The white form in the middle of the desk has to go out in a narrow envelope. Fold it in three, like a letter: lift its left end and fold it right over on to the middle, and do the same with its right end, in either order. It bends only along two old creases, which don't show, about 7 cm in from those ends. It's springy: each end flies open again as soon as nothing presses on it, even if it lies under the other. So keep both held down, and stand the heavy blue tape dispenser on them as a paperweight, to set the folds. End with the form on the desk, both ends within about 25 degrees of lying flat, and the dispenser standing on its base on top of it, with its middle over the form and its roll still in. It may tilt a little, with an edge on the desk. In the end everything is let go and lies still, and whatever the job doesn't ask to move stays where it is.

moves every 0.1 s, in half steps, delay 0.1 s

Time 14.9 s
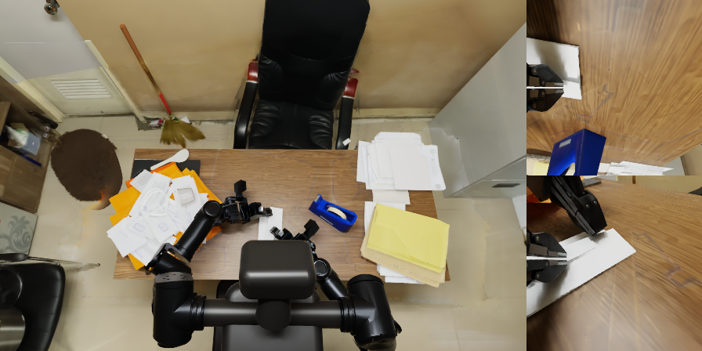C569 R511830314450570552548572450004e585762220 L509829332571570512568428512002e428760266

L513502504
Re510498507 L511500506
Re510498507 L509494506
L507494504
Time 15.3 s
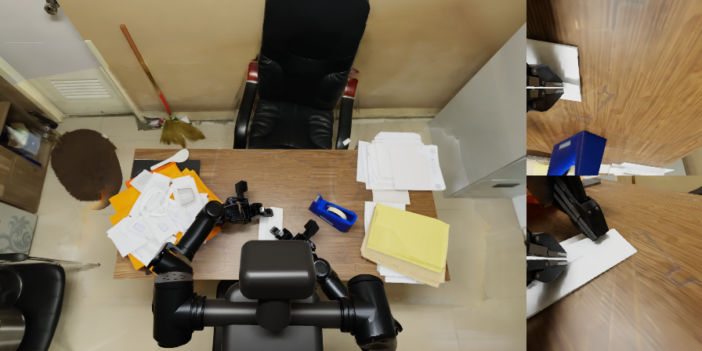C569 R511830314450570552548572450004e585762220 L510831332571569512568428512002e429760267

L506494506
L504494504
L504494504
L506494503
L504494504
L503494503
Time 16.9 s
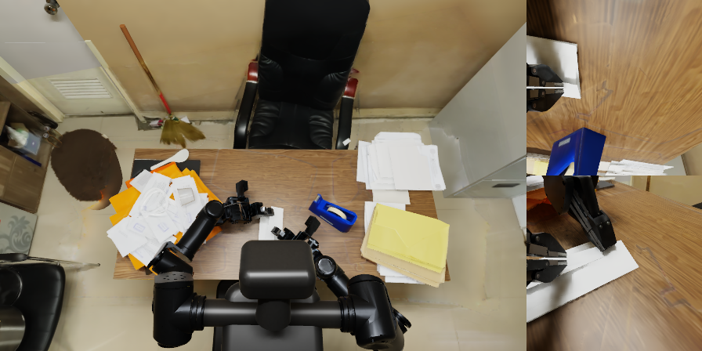C569 R513823312448571547559570460004e594759223 L511830332572569512567427512002e429760267

R558446503515468481500
R565456505514468480513
R569460506514468480513
R572464509514468480528
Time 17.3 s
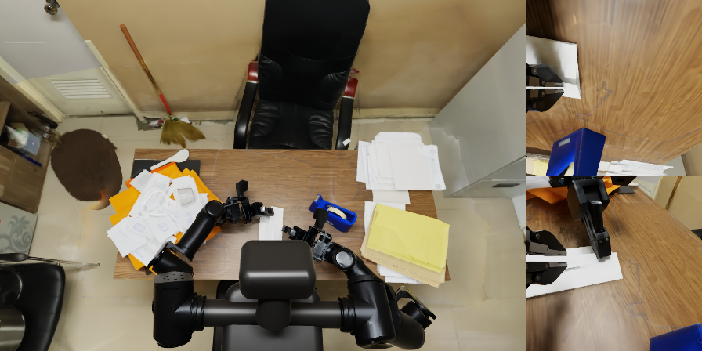C569 R524813312447574541575564483011e608751229 L511830332572569512568427512002e429760267

R575470509514470480521
R548482508508482489513e531470514
R548486508507482487522e528470514
R559484505510474484520
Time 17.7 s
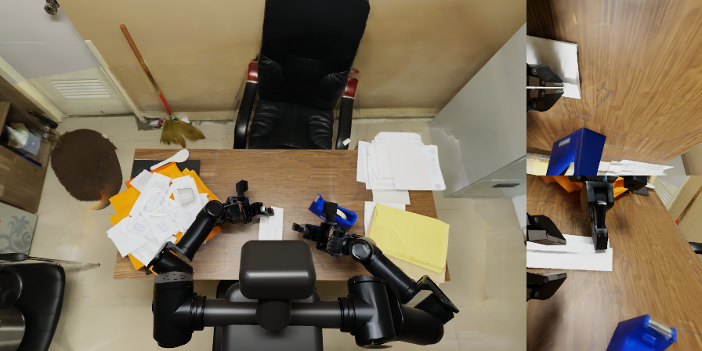C569 R535807313447576537583556502038e619742234 L511830332572569512568427512002e429760267

R551488511510482487513
R551490511510482487522
R561490503510472484519
R551490511508482486513
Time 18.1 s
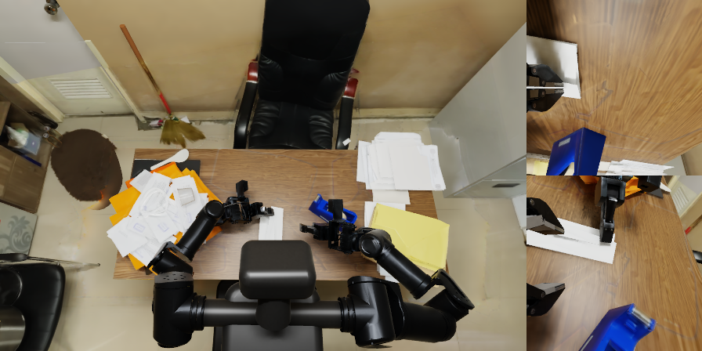C569 R545805313448579533585549519065e625734238 L511830332572569512568427512002e429760267

R552492512508482486522
R562494508510472484519
R551496511507482487513
R552498512507484487512
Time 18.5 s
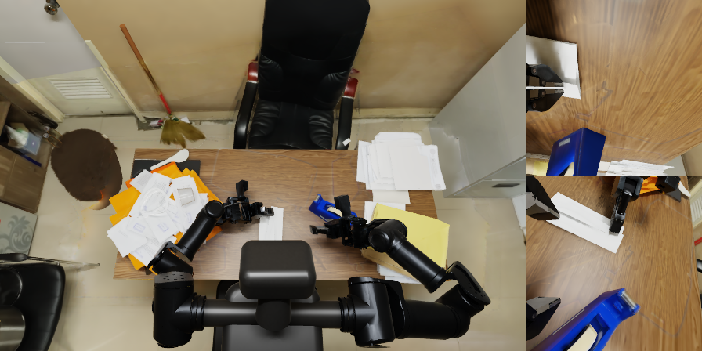C569 R556803314450582529585539536090e631725241 L511830332572569512568427512002e429760267

R564498509510474484509
R552498509508482486506
R551502508507482487500
R562504508510474484500
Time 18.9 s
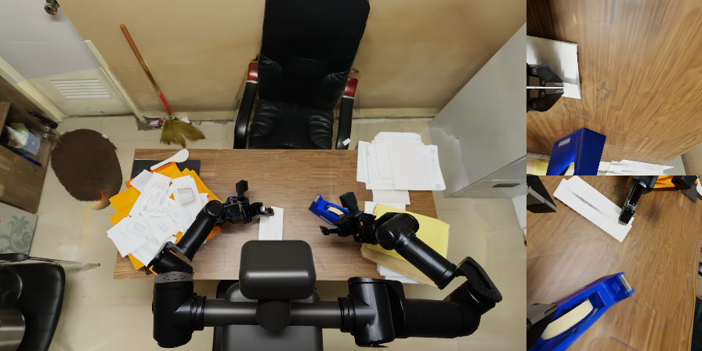C569 R566803316453584527581529550100e634718243 L511830332572569512568427512002e429760267

R550502509507484487500
R550504509507482487500
R561508512510474484500
R550506509506484489500
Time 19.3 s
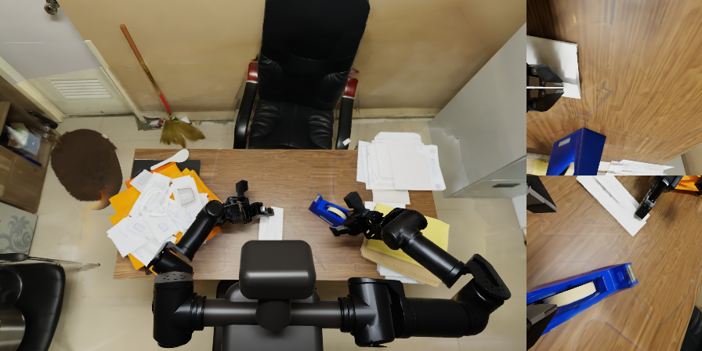C569 R576804318457587525574518565100e635712244 L511830332572569512568427512002e429760267

R541508507506486491500
R541510509507484490500
R544512507506486489500e500498497
R533510507503488491500
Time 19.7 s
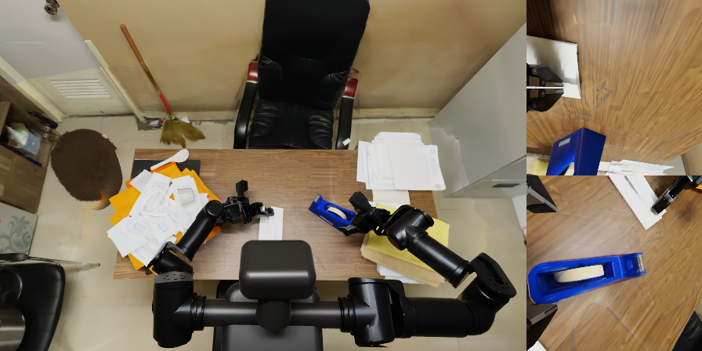C569 R585805320460588524566510574100e636709245 L511830332572569512568427512002e429760267

R526510505504490493500
R520510505504490493500
R518508501503490494500
R514506505503492494500
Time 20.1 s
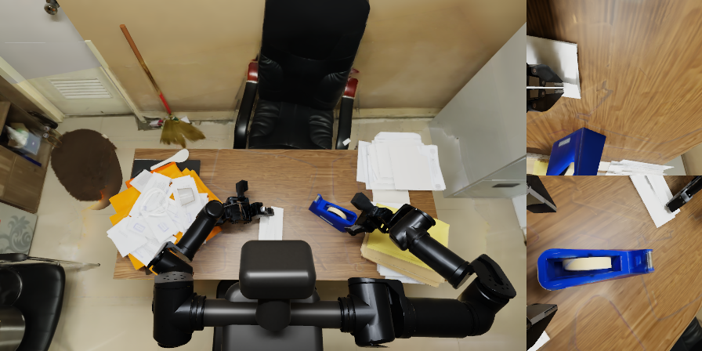C569 R589806321462590523560504580100e636709244 L511830332572569512568427512002e429760267

R516506504503494494500
R511506506503494497500
R514506503501494496500
R513504504501496496500
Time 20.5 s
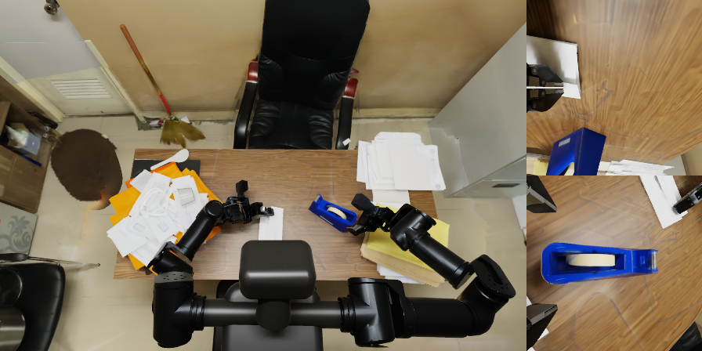C569 R591807321464590523555501583100e636709244 L511830332572569512568427512002e429760267

R506502503
R503502503
hold
hold
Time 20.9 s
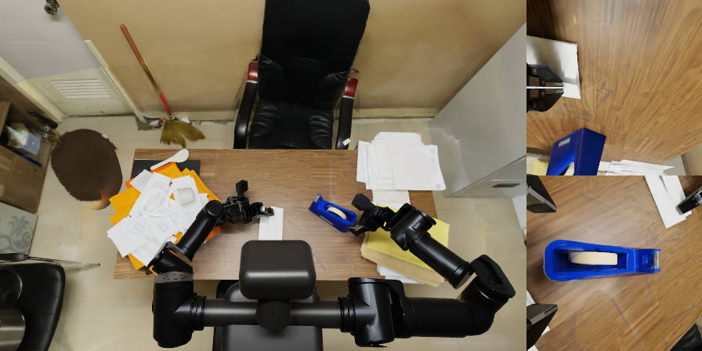C569 R592808322465591523554500584100e636711245 L511830332572569512568427512002e429760267

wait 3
R486504509
R471508519
R447514532
R438518540
R451512533
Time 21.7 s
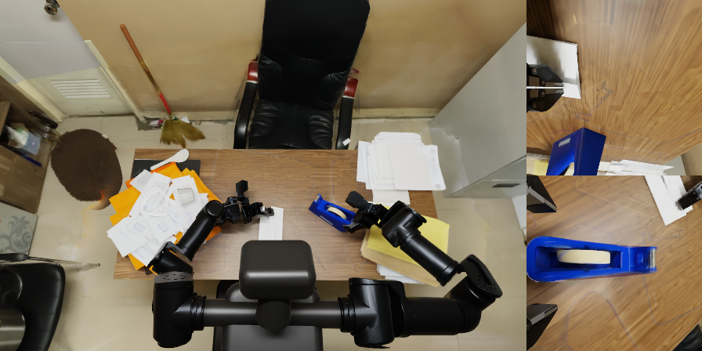C569 R587811325466591522554500584100e633719246 L511830332572569512568427512002e429760267

R457520530
R457536530
R459530522
R471530519
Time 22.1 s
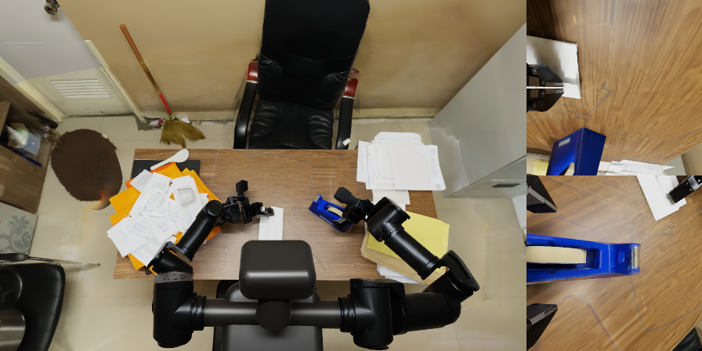C569 R578816331465591523554500584100e627730250 L511830332572569512568427512002e429760267

R476538519
R477532509500500503490
R486516506501500501490
R499506504501500499460
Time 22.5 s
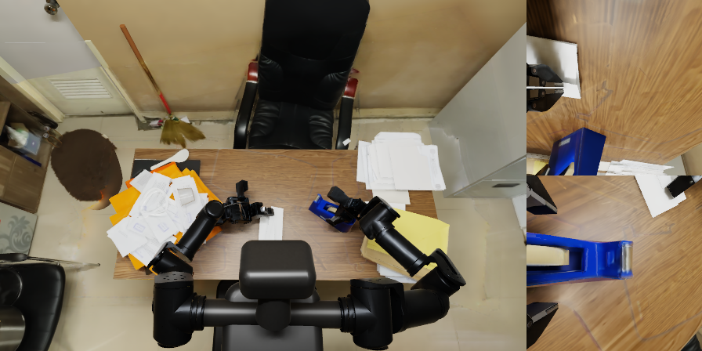C569 R574822333464591523554500584094e623736253 L511830332572569512568427512002e429760267

R499502501500500500460
R501500501500500500460
R499500499500500500460
R499500499500500500460
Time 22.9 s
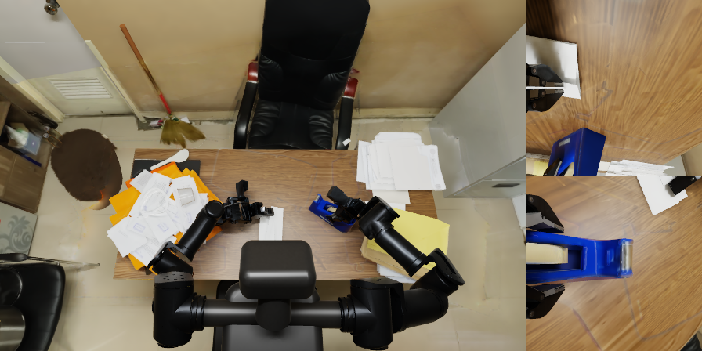C569 R574823334465591523554499584063e622736253 L511830332572569512568427512002e429760267

R499500499500500500460
R500484500
R500468500
R490444502
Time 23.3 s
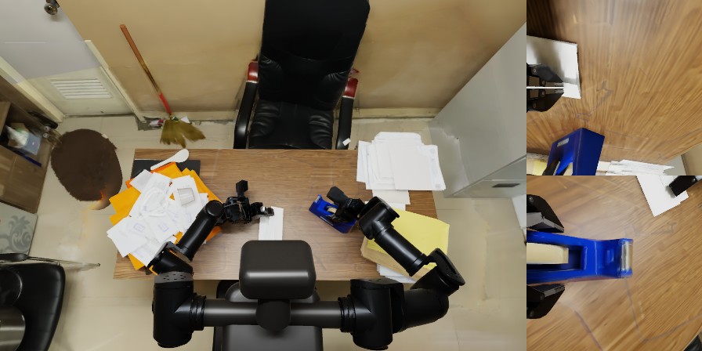C569 R574822333465591522555500584063e623736253 L511830332572569512568427512002e429760267

R483428506
R487450507
R497476511
R502490510
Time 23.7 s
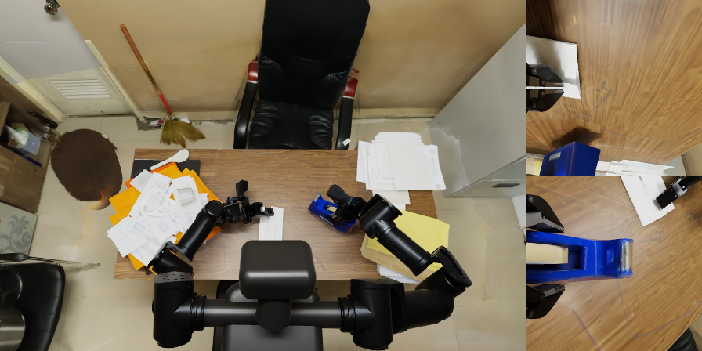C569 R572814332465591522554501584063e625733253 L511830332572569512568427512002e429760267

R499492510
R499492510
R499492510
R499492507
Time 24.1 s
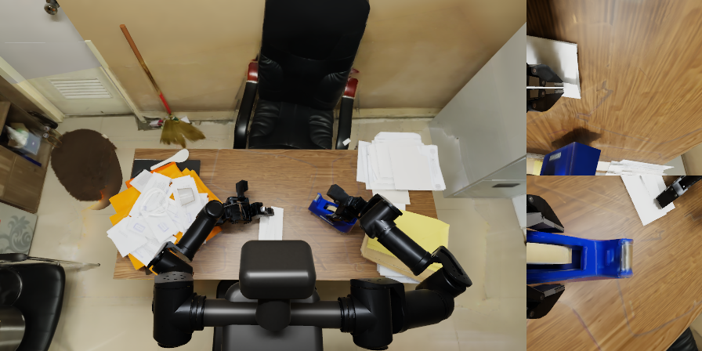C569 R572814332465591522554500584063e625733253 L511830332572569512568427512002e429760267

R500494506
R500496503
hold
hold
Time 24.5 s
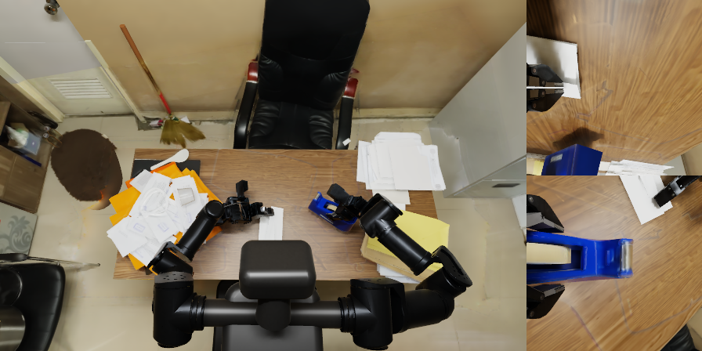C569 R572813333465591523554500584063e625732253 L511830332572569512568427512002e429760267

R479496488500488500490
R456494474500476500490
R437494464499474501490
R434496464499478501490
R433494463500480500490
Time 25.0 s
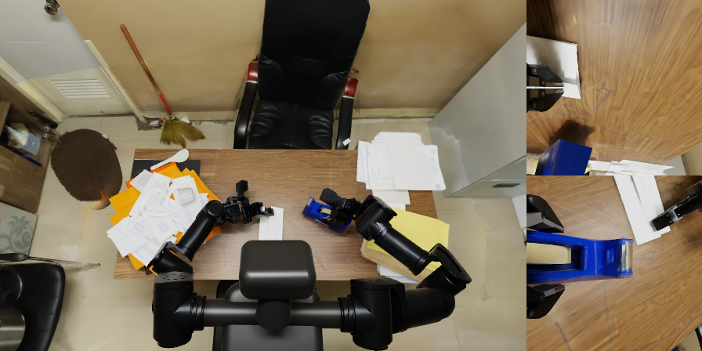C569 R564812328462591518542500591063e625732254 L511830332572569512568427512002e429760267

R454496475499488501490
R454498475499488501490
R447498471500484500490
R427494460499480501490
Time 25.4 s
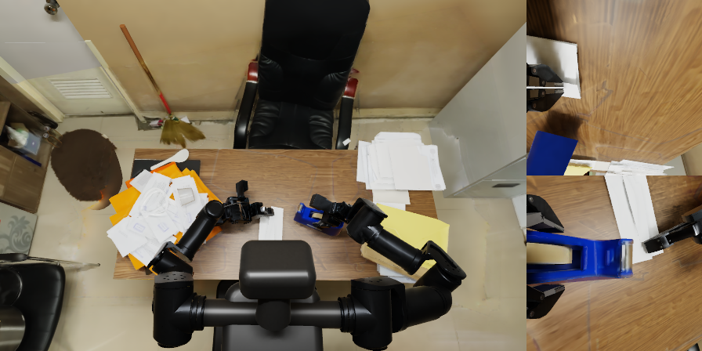C569 R554811323461591514533499594063e623734255 L511830332572569512568427512002e429760267

R454496475499488501490
R454498478500488503490
R444500471500484500490
R425498460499480501490
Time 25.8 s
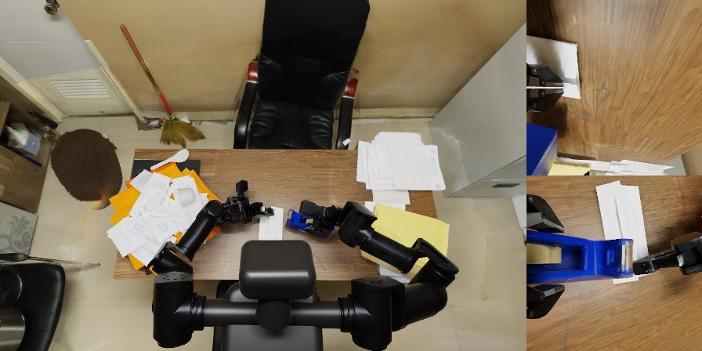C569 R545810318460591510523499597063e621736258 L511830332572569512568427512002e429760267

R450498477499486501490
R453500479500488500490
R445502474501486499490
R423500461500482503490
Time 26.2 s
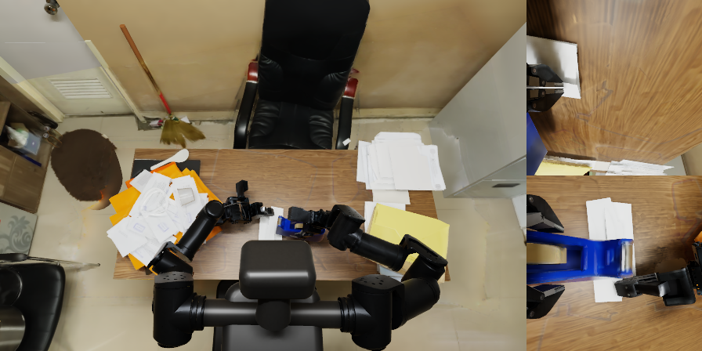C569 R534810313459591506514499599063e617739262 L511830332572569512568427512002e429760267

R452500475499488501490
R453506479
R445510479e456538505
R429510470e451542502
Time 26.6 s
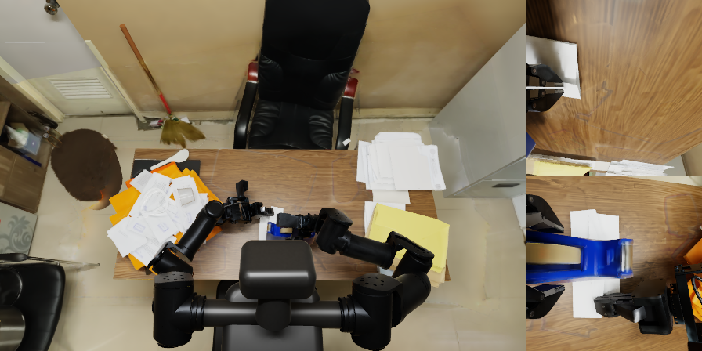C569 R524811309459591504508499600063e611744265 L511830332572569512568427512002e429760267

R449510472
R462514479
R469518489
R469518486
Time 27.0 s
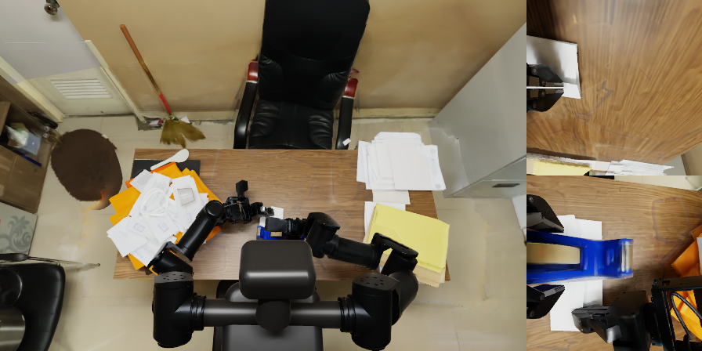C569 R515813305459591504507499600063e604749266 L511830332572569512568427512002e429760267

R473516488
R480514489
R483510489
R489508492
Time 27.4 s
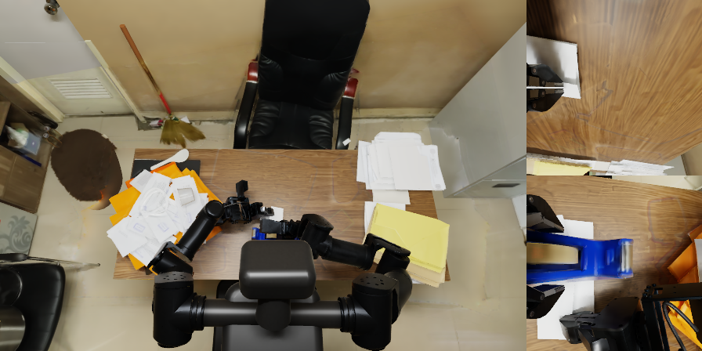C569 R511815304459591504507499600063e600751266 L511830332572569512568427512002e429760267

R493510493
R496514496
R496516493
R496516493
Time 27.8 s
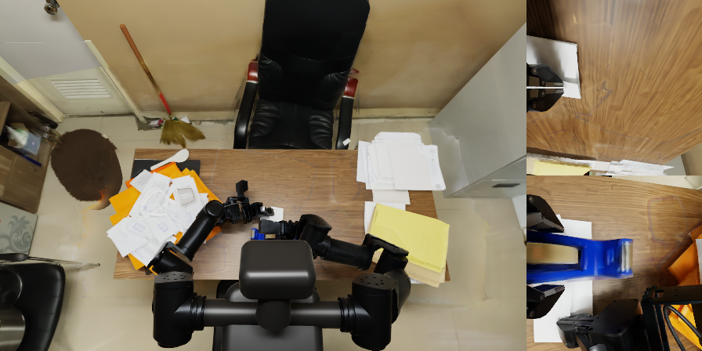C569 R510817304459591504507499600063e599752266 L511830332572569512568427512002e429760267

R496512493
R497506494
R497502494
R497502494
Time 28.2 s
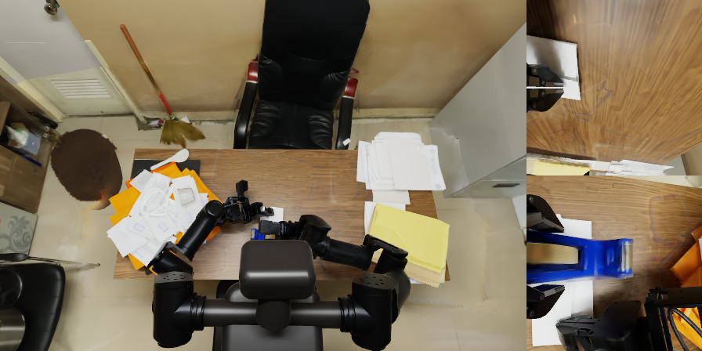C569 R510818304459591503507500600063e599752266 L511830332572569512568427512002e429760267

R497502494
R497502494
R497502494
R497502497
R499500499
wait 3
R500500500500500500529
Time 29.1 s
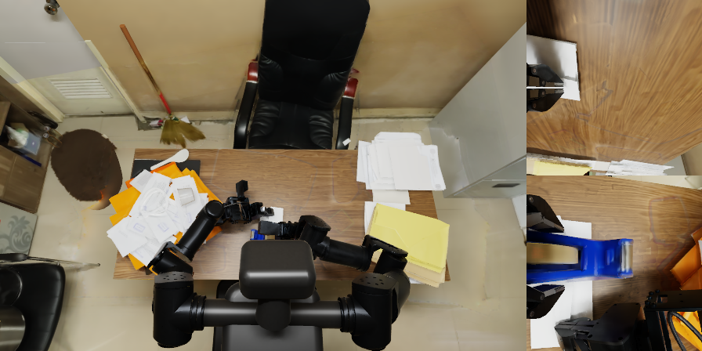C569 R509818303458591503507500600063e599753266 L511830332572569512568427512002e429760267

R500500500500500500529
R501502499500500500525
R504504499500500500508
R504504499
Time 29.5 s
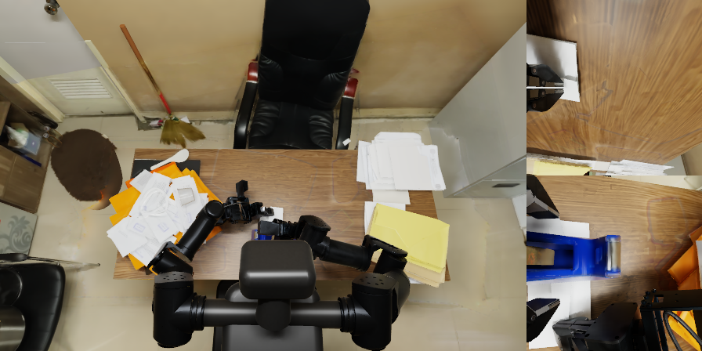C569 R509818304458591503506499600091e599753266 L511830332572569512568427512002e429760267

R504504499
R501502499
R513480498 L493486502
R523458497 L487472504
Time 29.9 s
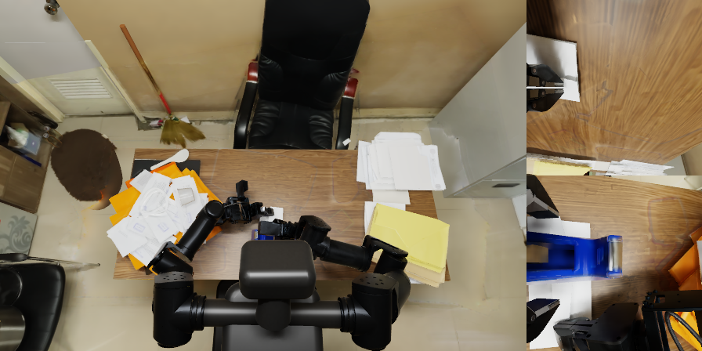C569 R510817303458591503507500600091e600752266 L511829332572569512568427512002e429760267

R531428500 L472450512
R537410500 L459436516
R538402504 L456430519
R535402504 L459428516
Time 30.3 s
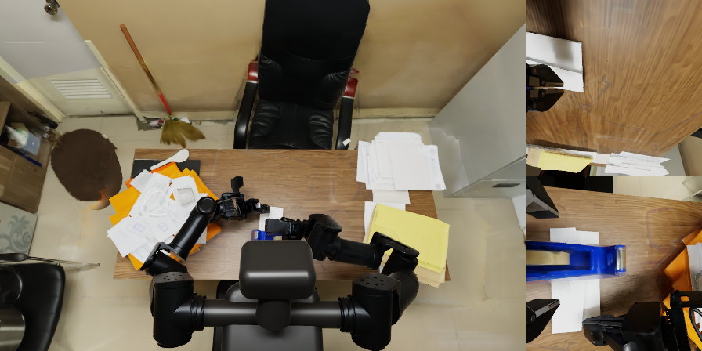C569 R516804302458591502507501600091e605748266 L505819334572569512568427512002e424759266

R520440505 L476456510
R503478506 L490486507
hold
hold
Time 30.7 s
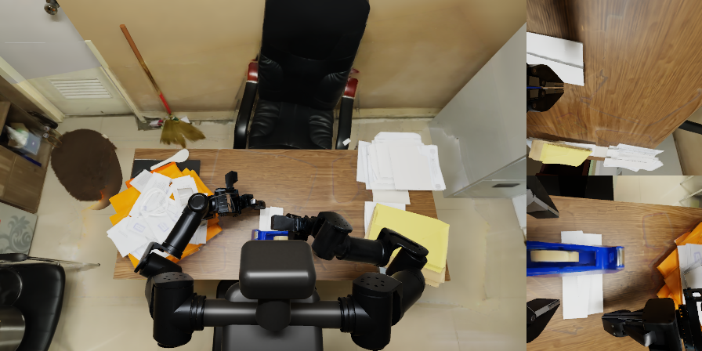C569 R520794303458591504507499600091e609744268 L502812335572569512568427512002e421758266

R499498499
R499498499
hold
hold
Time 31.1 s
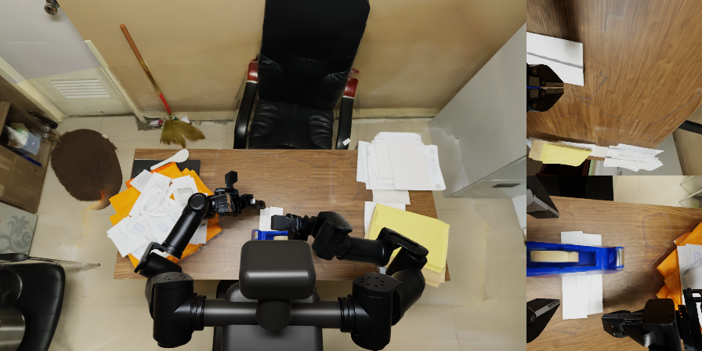C569 R520794303458591503507499600091e609744268 L501812335572569512568427512002e421757266

hold
hold
hold
hold
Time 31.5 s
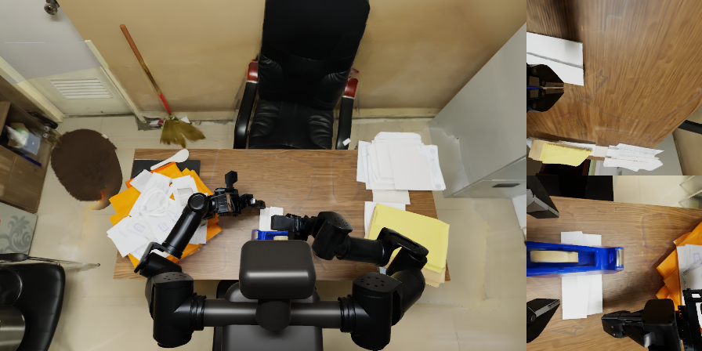C569 R520794303458591503507499600091e609744268 L501812336572569512568427512002e421757266

hold
hold
hold
hold
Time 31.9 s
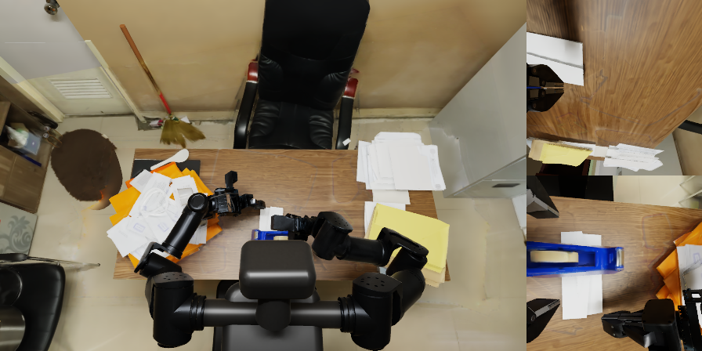C569 R520794303458591503507499600091e609744268 L501812336572569512568427512002e421757266

done
